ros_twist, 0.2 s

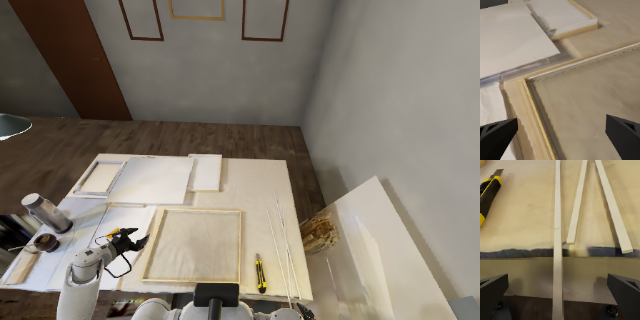R 113 -315 2, 79 27 -55, 14 -96 -26, 80. L 361 406 192, 75 -32 -57, -40 -92 -1, 80. Camera -60 -45 1136, 71 -1 -71, 2 -100 3

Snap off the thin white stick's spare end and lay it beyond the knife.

right_twist: {linear: {x: -0.002, y: 0.002, z: 0.005}, angular: {x: 0.00, y: 0.00, z: 0.00}}
right_gripper: {position: 0.080}
left_twist: {linear: {x: 0.000, y: 0.000, z: 0.000}, angular: {x: 0.00, y: 0.00, z: 0.00}}
left_gripper: {position: 0.080}
